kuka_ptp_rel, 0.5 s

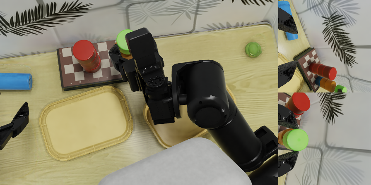R joints -14 -7 28 -126 -66 70 -69, 460 2 201, 74 15 -66, 20 -98 0, 54. L joints 35 26 32 -147 21 55 -35, 364 297 197, 71 -39 -58, -48 -88 0, 65. Camera 147 24 1119, 20 -3 -98, -16 -99 0

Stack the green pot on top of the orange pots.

R: PTP_REL {A1 -3.21, A2 -4.06, A3 5.33, A4 2.95, A5 -2.73, A6 -7.39, A7 -1.16}
R: GRIP(39.8)
L: GRIP(66.4)
